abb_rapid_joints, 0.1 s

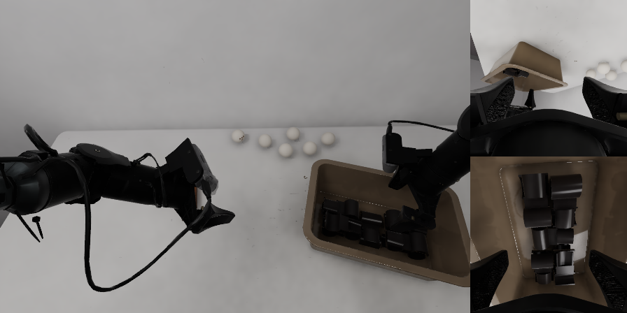R joints -6 97 -57 13 55 -83, 297 -289 113, 2 17 -99, -94 35 4, 100. L joints -13 90 -43 -73 44 103, 279 69 172, 21 -73 -65, 92 38 -12, 80. Camera 17 31 586, 66 1 -75, 0 -100 -2
T_ROB_R: MoveAbsJ [-6.3,96.6,-57.5,13.2,54.9,-83.3], vmax, fine, tool0;
T_ROB_R: g_MoveTo 99.8;
T_ROB_L: MoveAbsJ [-13.2,89.9,-43.1,-72.7,44.3,103.3], vmax, fine, tool0;
T_ROB_L: g_MoveTo 79.9;

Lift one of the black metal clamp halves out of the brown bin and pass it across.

T_ROB_R: MoveAbsJ [-6.8,100.8,-60.5,13.9,58.0,-87.5], vmax, fine, tool0;
T_ROB_L: MoveAbsJ [-13.8,93.2,-45.2,-75.6,46.8,107.0], vmax, fine, tool0;
T_ROB_L: g_MoveTo 80.2;
